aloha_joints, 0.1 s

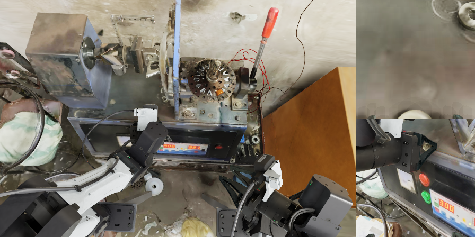R joints -19 23 34 -69 -60 -29, 135 -122 187, 53 73 -43, 62 -68 -39, 40. L joints -37 89 24 18 -28 -26, 306 101 16, 76 2 -65, 1 -100 -2, 41. Camera 117 -1 710, 28 1 -96, 5 -100 0
[-0.638, 1.554, 0.414, 0.310, -0.487, -0.449, 0.42, -0.330, 0.410, 0.593, -1.197, -1.045, -0.502, 0.41]

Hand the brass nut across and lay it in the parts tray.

[-0.629, 1.571, 0.411, 0.335, -0.462, -0.447, 0.42, -0.330, 0.410, 0.593, -1.197, -1.045, -0.502, 0.40]
